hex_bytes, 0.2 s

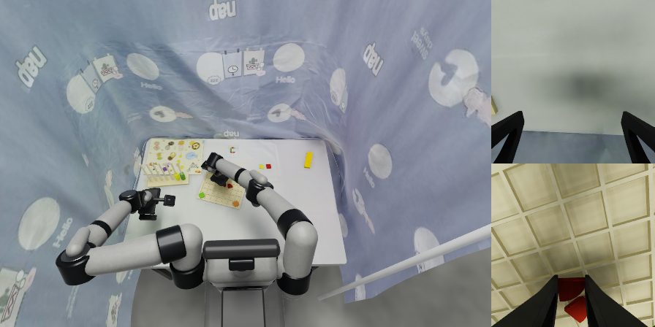R -114 1230 615, -1 100 0, 54 0 84, 24. L -389 1109 427, 3 100 2, 1 2 -100, 89. Camera 1250, 0 86 51, 100 0 0

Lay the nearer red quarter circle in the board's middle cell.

800800800800800800C6180080080080080080003C
